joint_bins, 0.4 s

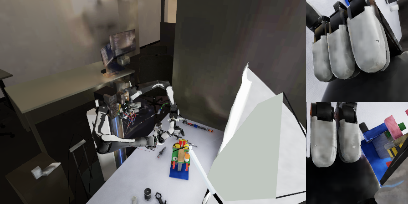R joints -20 -72 57 -132 35 -115, 367 98 233, 66 75 10, 40 -46 79, 89, tips 28 132 76, 31 16 84, 22 77 10, 38 76 -3, 52 74 -17. L joints 91 -65 82 29 -84 124, 400 281 49, 62 -4 -78, -6 -100 0, 29, tips 32 -96 75, 33 -41 76, 21 -71 12, 35 -70 -1, 51 -70 -13. Camera 782 -809 1092, -45 72 -53, 85 53 0

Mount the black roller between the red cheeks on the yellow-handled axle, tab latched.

128 128 128 128 128 128 252 128 128 128 128 128 128 128 128 128 128 128 128 128 128 128 123 113 147 130 132 123 91 128 128 128 128 128 128 128 128 128 128 128 128 128 128 128
